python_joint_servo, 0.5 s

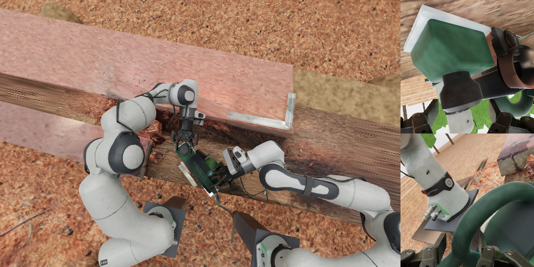R joints -54 78 73 -141 -20 138 -59, 253 91 140, -60 69 -41, 78 37 -51, 48. L joints -146 -54 137 -94 12 68 -12, 373 258 107, -92 -11 -37, 2 -97 25, 73. Camera 277 147 1053, 21 5 -98, 23 -97 0
right.servo_j([-0.935, 1.358, 1.279, -2.454, -0.354, 2.411, -1.021])
right.gripper.move(0.048)
left.servo_j([-2.546, -0.950, 2.392, -1.641, 0.205, 1.189, -0.208])
left.gripper.move(0.073)

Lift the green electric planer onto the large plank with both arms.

right.servo_j([-0.936, 1.363, 1.281, -2.454, -0.366, 2.411, -1.012])
right.gripper.move(0.060)
left.servo_j([-2.524, -0.966, 2.366, -1.640, 0.218, 1.185, -0.225])
left.gripper.move(0.078)
